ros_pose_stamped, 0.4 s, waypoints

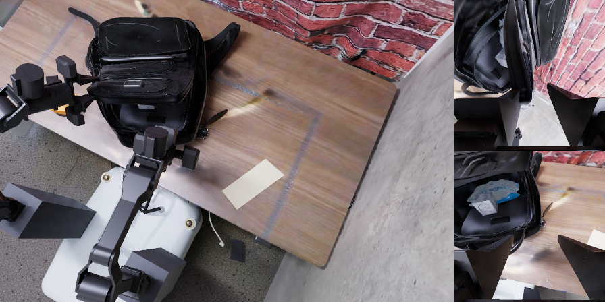R 428 -167 177, 63 11 -77, 19 -98 1, 76. L 453 85 275, 76 -38 -52, 62 20 76, 40. Camera 254 -438 1150, 22 12 -97, 46 -89 0
right_pose: {position: {x: 0.4281, y: -0.1667, z: 0.1767}, orientation: {x: -0.937, y: -0.090, z: -0.337, w: 0.028}}
right_gripper: {position: 0.0759}
left_pose: {position: {x: 0.4529, y: 0.0853, z: 0.2750}, orientation: {x: 0.613, y: 0.621, z: 0.155, w: 0.463}}
left_gripper: {position: 0.0398}

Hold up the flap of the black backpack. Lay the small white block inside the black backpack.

right_pose: {position: {x: 0.4217, y: -0.1954, z: 0.1842}, orientation: {x: -0.934, y: -0.058, z: -0.353, w: 0.020}}
right_gripper: {position: 0.0757}
left_pose: {position: {x: 0.4140, y: 0.0657, z: 0.2112}, orientation: {x: 0.613, y: 0.532, z: 0.288, w: 0.509}}
left_gripper: {position: 0.0396}
